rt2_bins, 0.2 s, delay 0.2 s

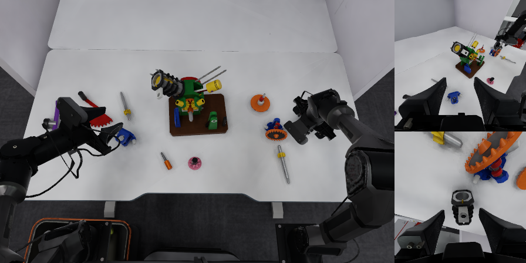R 362 -381 70, 18 -27 -95, 83 56 0, 77. L 288 225 236, 65 -58 -49, -67 -75 0, 60. Camera -1 3 849, 39 -1 -92, 1 -100 2

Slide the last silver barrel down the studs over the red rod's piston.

0 128 128 128 128 128 128 57 128 128 128 128 128 128 103
